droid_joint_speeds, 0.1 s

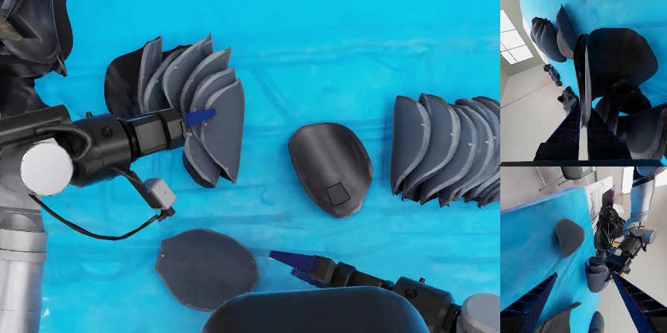R joints 10 -60 48 -121 35 -10 -125, 193 -44 102, 34 86 -38, 22 32 92, 103. L joints -18 22 -3 -91 75 66 -92, 424 56 114, 29 -80 -52, 16 58 -80, 12. Camera 146 13 1132, 19 -1 -98, -7 -100 0

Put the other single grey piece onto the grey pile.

[-0.15, 0.42, 0.12, 0.48, 0.22, -0.41, -0.30, 0.00, 0.07, 0.06, -0.04, -0.22, -0.06, 0.14, -0.33, 1.00]
